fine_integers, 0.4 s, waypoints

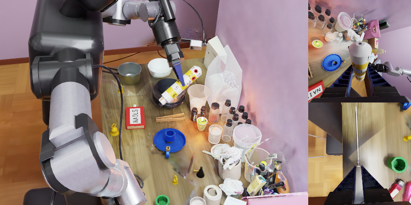R 112 -307 34, -1 42 -91, 100 4 0, 17. L 347 -14 291, 25 -75 -61, -15 -65 74, 40. Camera 104 -983 1110, 11 73 -67, 99 -14 0
11182,-30740,3360,-19419,-20166,-4279,1677,34670,-1444,29056,22532,-438,3644,3984

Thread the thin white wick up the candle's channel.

14706,-29186,8025,-20686,-19211,-4577,0,35353,683,25533,22021,3083,3663,0
